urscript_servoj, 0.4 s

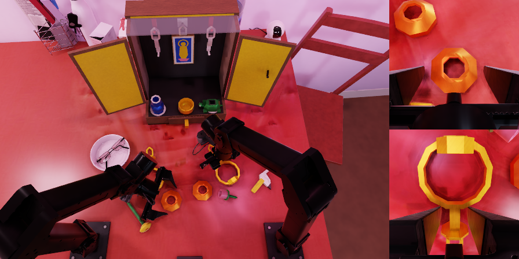R joints 34 108 70 -53 0 5, 265 -115 24, -2 -1 -100, -52 86 0, 36. L joints -41 86 32 -18 36 -119, 131 60 16, -19 -61 -76, -95 30 0, 87. Camera -5 -4 861, 43 -2 -90, 0 -100 2
servoj([0.6021, 1.8828, 1.2259, -0.9257, -0.0013, 0.0806]) # right
rq_move(152) # right
servoj([-0.7094, 1.5006, 0.5552, -0.3086, 0.6346, -2.0724]) # left
rq_move(1) # left

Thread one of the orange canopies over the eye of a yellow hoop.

servoj([0.6057, 1.8815, 1.2235, -0.9151, 0.0033, 0.0774]) # right
rq_move(255) # right
servoj([-0.7157, 1.5054, 0.5588, -0.3047, 0.6265, -2.0797]) # left
rq_move(118) # left
